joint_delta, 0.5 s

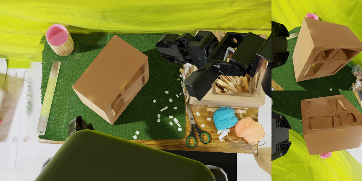R joints -25 -35 46 -75 42 -33 31, 420 -62 206, 21 69 -70, 57 49 65, 0. L joints 33 20 -41 -120 -28 54 25, 218 134 179, 72 12 -69, -47 -64 -61, 0. Camera 133 -5 1257, 16 1 -99, 5 -100 0

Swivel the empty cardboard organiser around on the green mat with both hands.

R412522550566563402509500 L472480449529455559505500
